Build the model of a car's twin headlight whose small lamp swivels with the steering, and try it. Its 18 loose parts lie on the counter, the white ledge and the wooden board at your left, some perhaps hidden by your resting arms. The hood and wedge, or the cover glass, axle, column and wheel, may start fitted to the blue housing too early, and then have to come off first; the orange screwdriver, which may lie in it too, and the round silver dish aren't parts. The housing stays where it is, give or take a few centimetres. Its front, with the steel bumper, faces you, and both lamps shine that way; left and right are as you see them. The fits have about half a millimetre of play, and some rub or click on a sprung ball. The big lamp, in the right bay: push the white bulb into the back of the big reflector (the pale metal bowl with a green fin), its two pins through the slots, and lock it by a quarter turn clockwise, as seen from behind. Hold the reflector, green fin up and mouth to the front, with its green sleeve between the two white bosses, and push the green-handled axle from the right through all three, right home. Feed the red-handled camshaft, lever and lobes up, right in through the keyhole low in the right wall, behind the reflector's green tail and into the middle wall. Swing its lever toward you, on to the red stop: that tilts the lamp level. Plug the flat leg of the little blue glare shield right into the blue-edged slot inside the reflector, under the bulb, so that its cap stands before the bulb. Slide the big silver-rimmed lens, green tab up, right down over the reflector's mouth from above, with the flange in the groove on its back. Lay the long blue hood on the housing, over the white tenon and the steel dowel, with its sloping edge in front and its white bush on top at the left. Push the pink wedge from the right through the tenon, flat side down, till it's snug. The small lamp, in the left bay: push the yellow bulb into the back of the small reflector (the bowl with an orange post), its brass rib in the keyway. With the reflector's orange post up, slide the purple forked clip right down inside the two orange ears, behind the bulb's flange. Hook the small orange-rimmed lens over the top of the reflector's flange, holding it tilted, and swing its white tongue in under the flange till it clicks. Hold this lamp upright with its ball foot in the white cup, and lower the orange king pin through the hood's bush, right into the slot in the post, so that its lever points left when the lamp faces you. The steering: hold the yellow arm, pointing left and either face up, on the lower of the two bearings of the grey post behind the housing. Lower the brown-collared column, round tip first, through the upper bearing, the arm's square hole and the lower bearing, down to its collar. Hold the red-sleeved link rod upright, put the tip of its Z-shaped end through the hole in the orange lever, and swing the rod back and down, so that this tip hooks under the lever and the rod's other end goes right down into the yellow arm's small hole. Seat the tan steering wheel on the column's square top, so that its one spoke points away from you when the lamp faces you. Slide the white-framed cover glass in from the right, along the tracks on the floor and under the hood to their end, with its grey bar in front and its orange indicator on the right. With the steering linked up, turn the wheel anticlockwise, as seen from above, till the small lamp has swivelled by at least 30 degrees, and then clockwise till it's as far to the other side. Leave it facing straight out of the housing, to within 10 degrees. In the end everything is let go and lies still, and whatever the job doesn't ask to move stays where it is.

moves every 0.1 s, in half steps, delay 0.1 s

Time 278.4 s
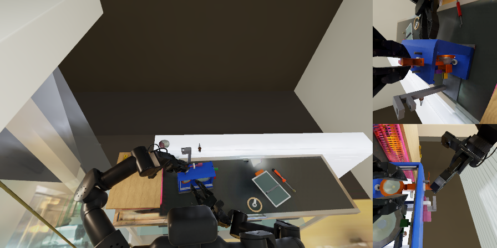C547 R514761377440488579580500561030e617733293 L506743391567570522469500595018e402700331

L501500498501532502490
L500500500501518502490
hold
hold
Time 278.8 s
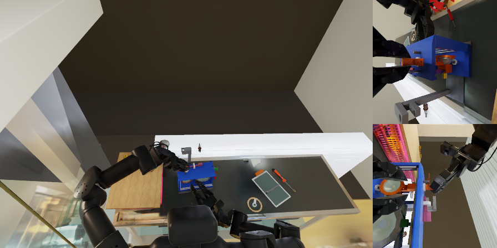C547 R514761377440488579580500561030e617733293 L506743391570571511485500599018e402697332

hold
hold
R532510497 L500500500500500500514
R565518494499500496500 L500500500500500500514
R605532495495502491500 L487486498500500500512
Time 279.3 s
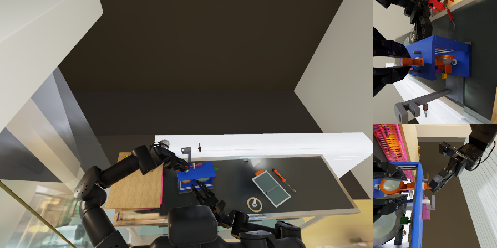C547 R518761376440488579579500561030e619731292 L506743391570571510485500599022e402697332

R626530495493504490500 L474468497502500499505
R635524507486514487500 L465456502
R634510516480520487500 L463454502
R613480532471526487509 L462460505490498488500
